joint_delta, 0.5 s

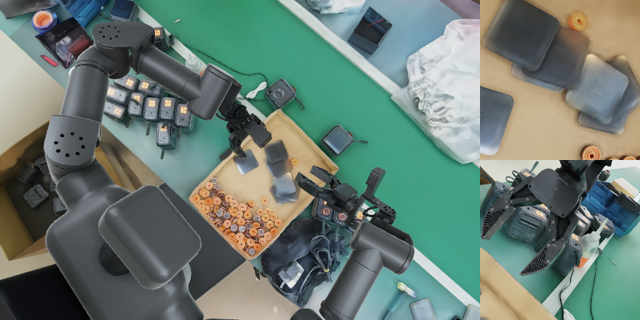R joints -49 -39 39 -84 -44 64 75, 447 -77 239, -24 89 -38, 69 -12 -71, 84. L joints -66 51 -80 -121 45 63 -26, 385 89 118, 7 -41 -91, -98 -18 1, 84. Camera 229 -59 1209, 8 12 -99, 81 -58 0

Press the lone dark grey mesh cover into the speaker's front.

R500500500500500500500501 L495487380516356367422501
